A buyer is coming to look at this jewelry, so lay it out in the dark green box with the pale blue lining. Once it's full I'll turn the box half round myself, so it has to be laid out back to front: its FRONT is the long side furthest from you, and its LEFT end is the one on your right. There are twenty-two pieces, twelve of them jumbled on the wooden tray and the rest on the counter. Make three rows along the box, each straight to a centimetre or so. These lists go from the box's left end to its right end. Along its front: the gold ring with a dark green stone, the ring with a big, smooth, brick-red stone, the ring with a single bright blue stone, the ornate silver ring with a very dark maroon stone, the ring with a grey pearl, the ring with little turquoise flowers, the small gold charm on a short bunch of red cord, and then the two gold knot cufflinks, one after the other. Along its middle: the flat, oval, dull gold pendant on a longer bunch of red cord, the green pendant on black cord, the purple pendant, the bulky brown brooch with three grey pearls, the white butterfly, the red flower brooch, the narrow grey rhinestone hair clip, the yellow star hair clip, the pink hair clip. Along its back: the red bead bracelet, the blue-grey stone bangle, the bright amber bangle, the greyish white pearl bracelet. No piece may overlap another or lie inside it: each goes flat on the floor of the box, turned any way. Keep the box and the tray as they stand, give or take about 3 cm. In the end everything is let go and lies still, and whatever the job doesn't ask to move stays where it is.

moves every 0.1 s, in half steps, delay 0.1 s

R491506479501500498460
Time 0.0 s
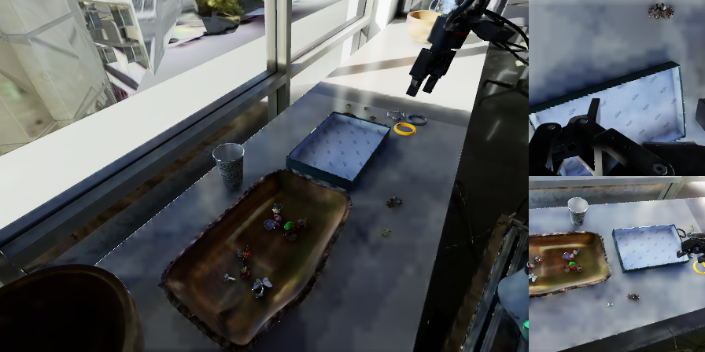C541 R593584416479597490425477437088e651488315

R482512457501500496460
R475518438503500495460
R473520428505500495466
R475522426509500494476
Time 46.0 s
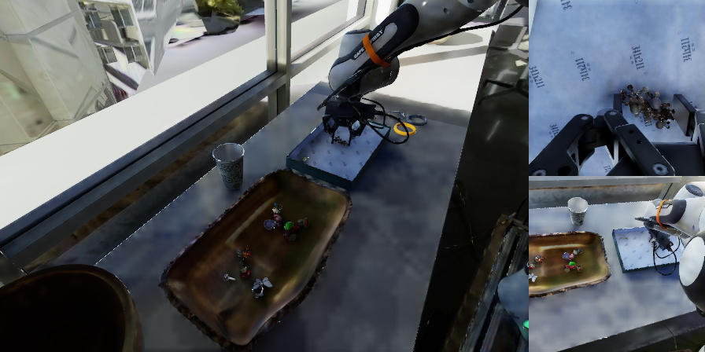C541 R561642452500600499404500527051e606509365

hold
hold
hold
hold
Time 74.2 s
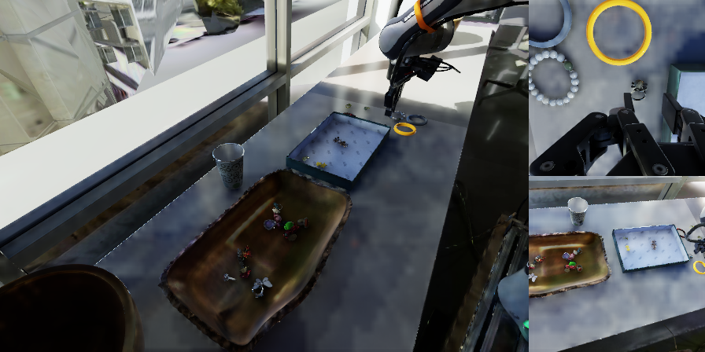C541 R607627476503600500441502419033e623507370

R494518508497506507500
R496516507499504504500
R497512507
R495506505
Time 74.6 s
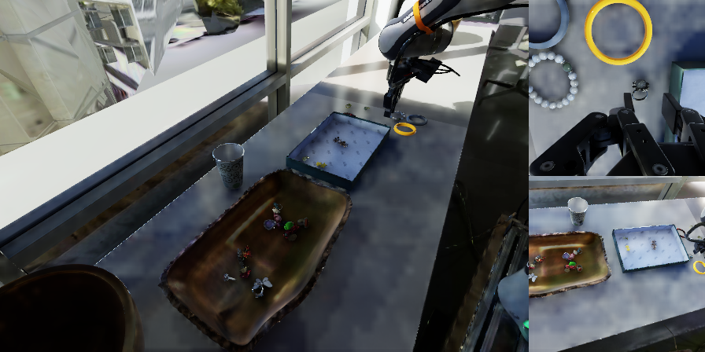C541 R607629476501600499439500421033e623508372

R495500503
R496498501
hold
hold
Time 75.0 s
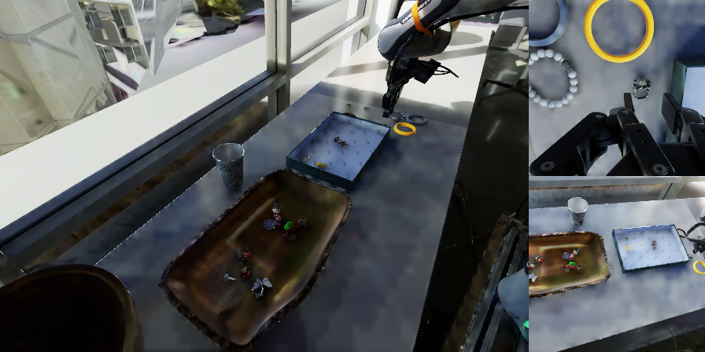C541 R606630477500600499439500421033e623509373

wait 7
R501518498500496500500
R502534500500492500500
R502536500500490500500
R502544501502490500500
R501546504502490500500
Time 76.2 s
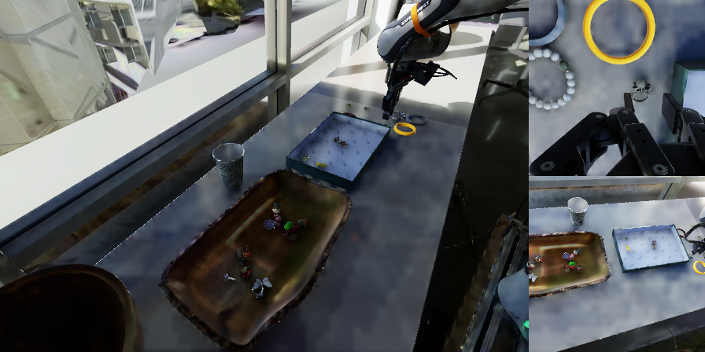C541 R606632477500600499442499419033e623510374

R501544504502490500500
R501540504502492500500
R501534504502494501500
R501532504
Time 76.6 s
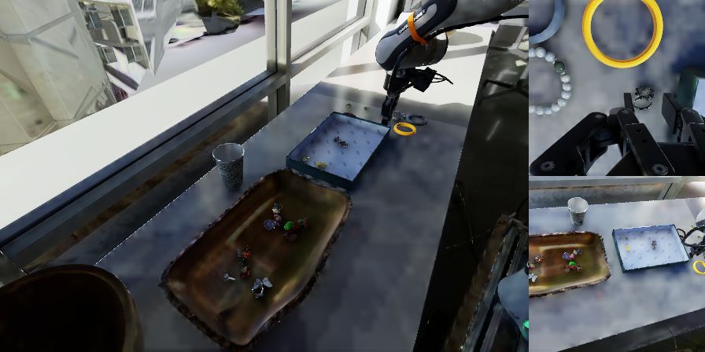C541 R606637477500600499445499417033e622512375

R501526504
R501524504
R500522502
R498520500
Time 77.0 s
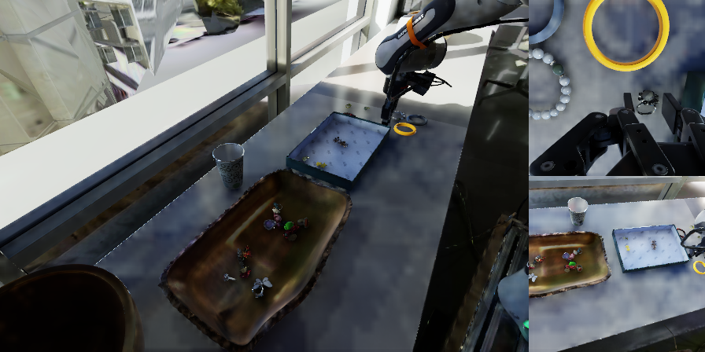C541 R606640477500600499445499416033e622513376

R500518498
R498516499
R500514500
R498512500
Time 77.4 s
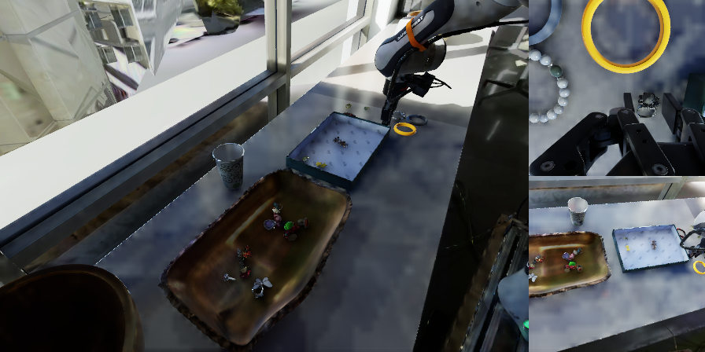C541 R606641477500600499445499416033e622513377

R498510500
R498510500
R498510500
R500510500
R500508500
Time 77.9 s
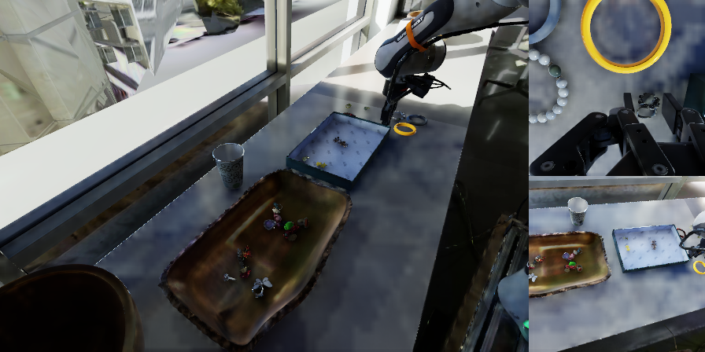C541 R606641477500600500445499416033e622513377

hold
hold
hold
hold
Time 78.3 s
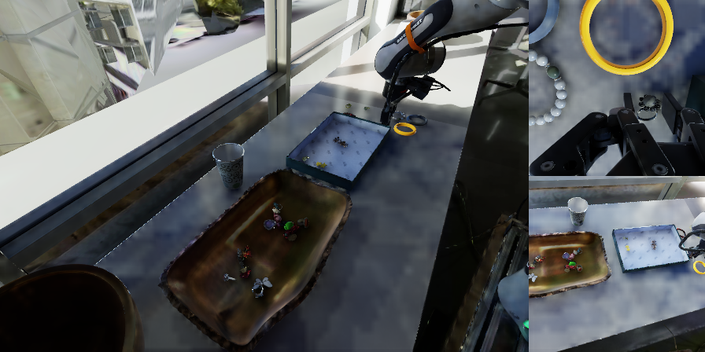C541 R606642477499600500446500416033e622514377

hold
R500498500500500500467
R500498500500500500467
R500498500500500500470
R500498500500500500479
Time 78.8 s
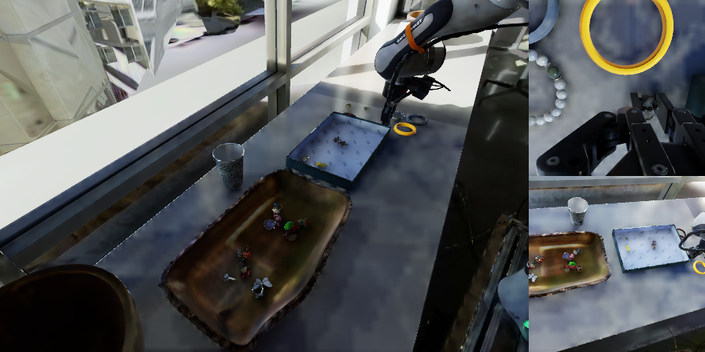C541 R606642477499600500446500416021e622514377

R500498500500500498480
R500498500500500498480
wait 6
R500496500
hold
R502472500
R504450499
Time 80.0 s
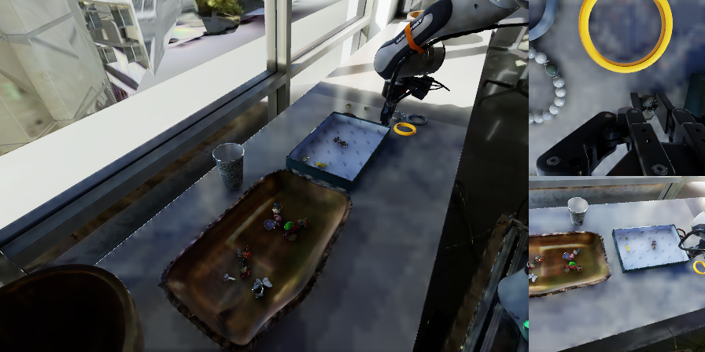C541 R606642477499600500446500416021e622513376

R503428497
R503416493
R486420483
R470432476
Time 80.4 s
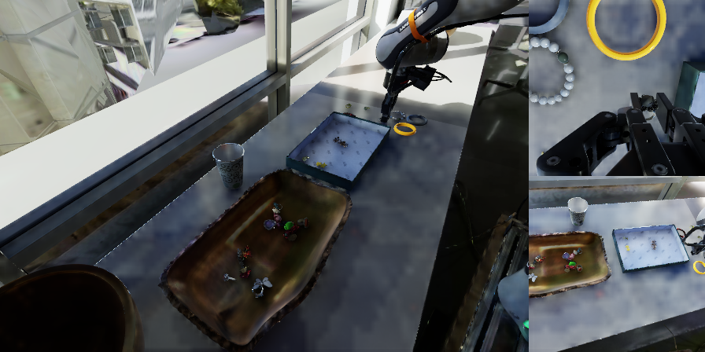C541 R605632478499600501446500416021e622510373

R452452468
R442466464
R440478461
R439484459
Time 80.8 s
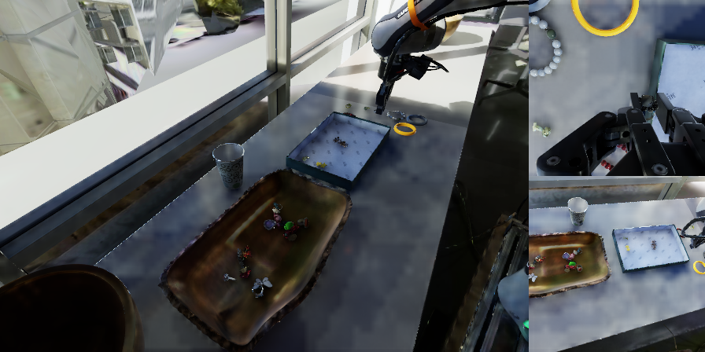C541 R597625475499600501446500416021e621507370

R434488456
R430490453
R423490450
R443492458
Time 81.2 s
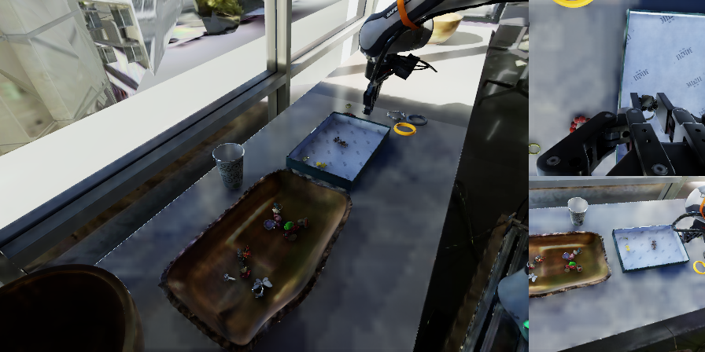C541 R583623471499600501446500416021e617506367

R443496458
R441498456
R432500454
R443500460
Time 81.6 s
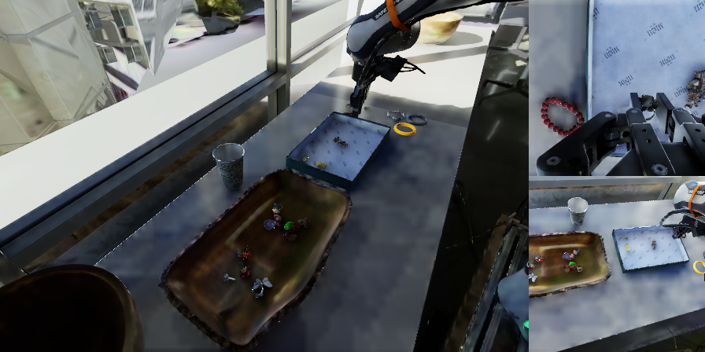C541 R573623467499600501446500416021e615506366

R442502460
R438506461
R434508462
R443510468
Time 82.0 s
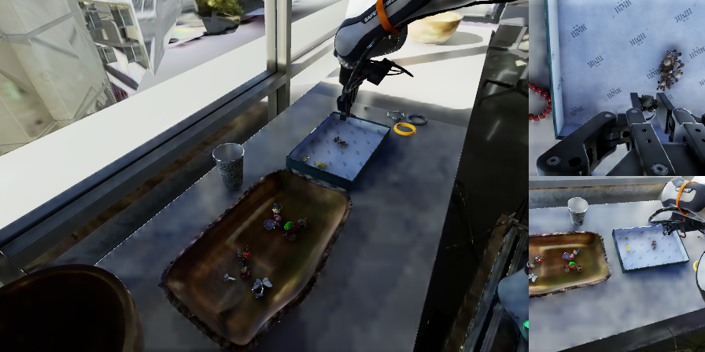C541 R561623461499600500446500416021e611506364

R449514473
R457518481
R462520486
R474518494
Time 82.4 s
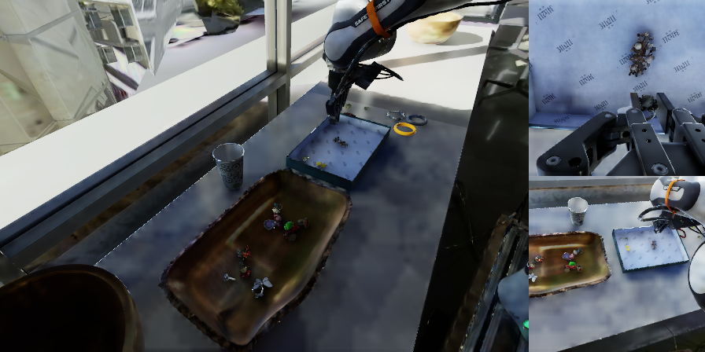C541 R553623456499600500446499416021e609506363

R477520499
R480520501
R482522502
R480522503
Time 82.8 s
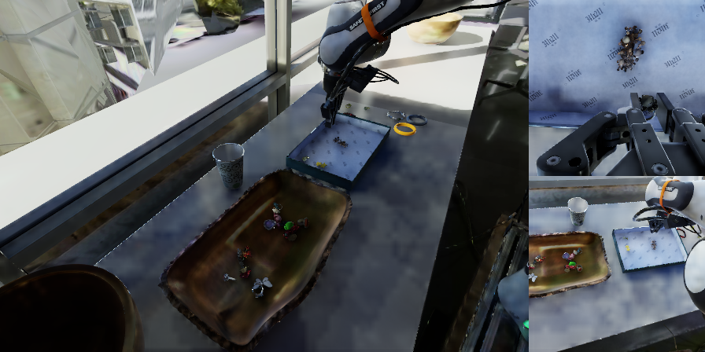C541 R550625455499600499446499416021e607507363

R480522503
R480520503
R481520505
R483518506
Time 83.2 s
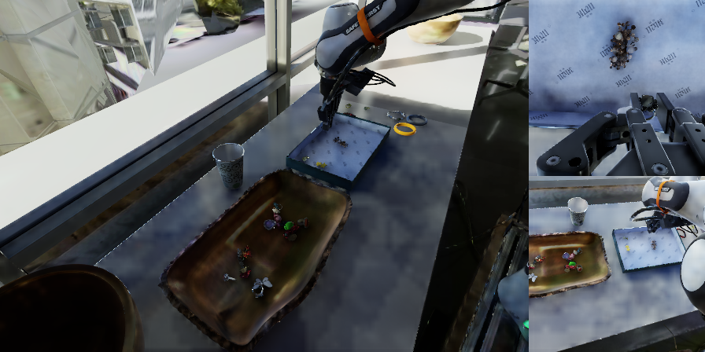C541 R548626454500600499446499416021e606508364

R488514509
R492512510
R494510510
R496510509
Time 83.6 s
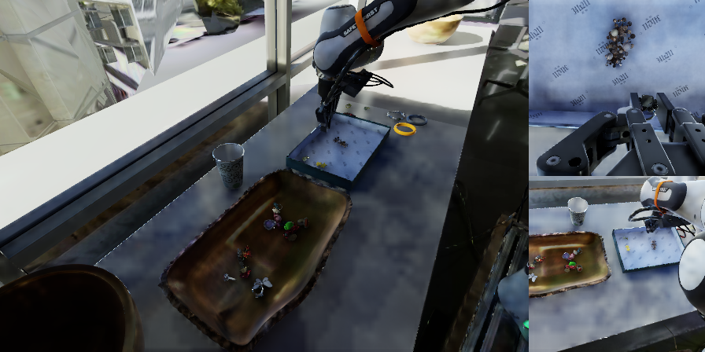C541 R547627454500600499446499416021e606509364

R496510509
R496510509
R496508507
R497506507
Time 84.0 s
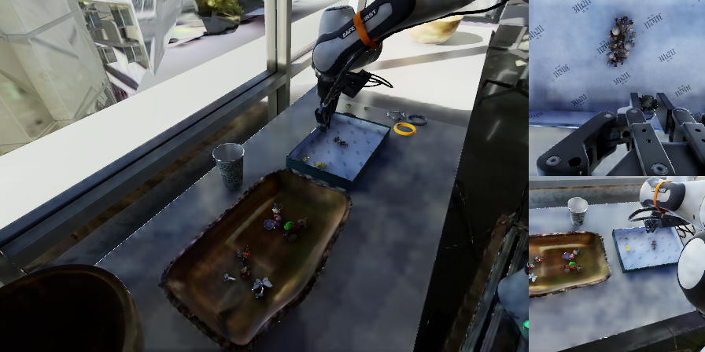C541 R546628454501600499446500416021e605509365

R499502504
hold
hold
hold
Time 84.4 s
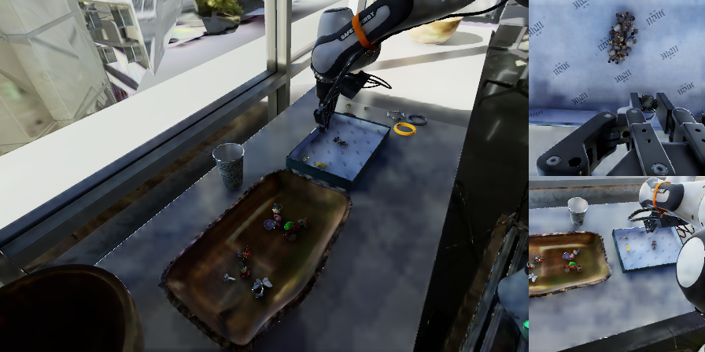C541 R546629455501600500446500416021e605510365

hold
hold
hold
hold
